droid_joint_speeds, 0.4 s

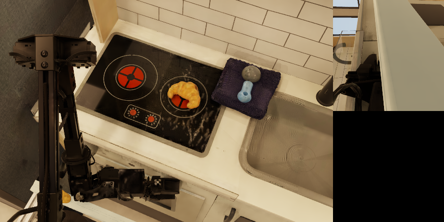R joints 25 64 61 84 -83 -54, 164 -99 -60, 44 -88 -16, -8 14 -99, 39. Camera 19 -153 565, 41 18 -89, 40 -92 0

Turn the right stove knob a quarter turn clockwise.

[-0.10, -0.20, 0.18, -0.28, 0.11, 0.19, 0.55]
